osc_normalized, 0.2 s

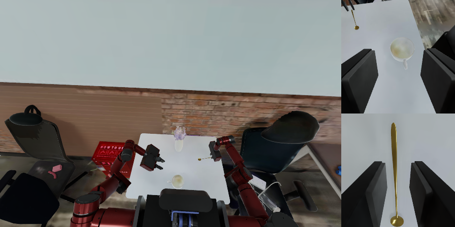R 546 -321 51, 8 -5 -100, -98 -21 -7, 22. L 344 117 281, -12 -70 -71, -99 17 0, 41. Camera -52 46 1213, 69 2 -72, 5 -100 1

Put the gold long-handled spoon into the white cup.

[0.011, -0.014, -0.035, 0.001, 0.003, -0.004, 0.44, 0.000, 0.000, 0.000, 0.000, 0.000, 0.000, -0.03]
